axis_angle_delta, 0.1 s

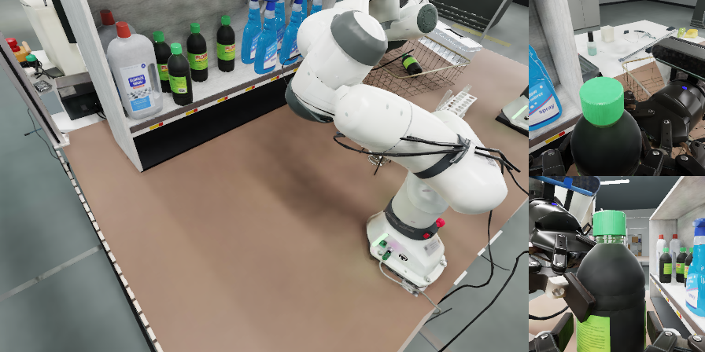R 520 124 289, -10 100 1, 100 10 0, 81. L 526 115 321, 71 -49 -51, -57 -82 0, 65. Camera -58 1145 768, 47 -47 -75, -63 -77 9

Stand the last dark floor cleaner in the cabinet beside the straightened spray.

right position: 0.1 -0.7 -0.6; rotation: -0.67 0.33 -0.66 0.8; gripper: 8.8
left position: 0.1 0.4 0.7; rotation: -0.58 -0.80 -0.16 0.6; gripper: 2.5
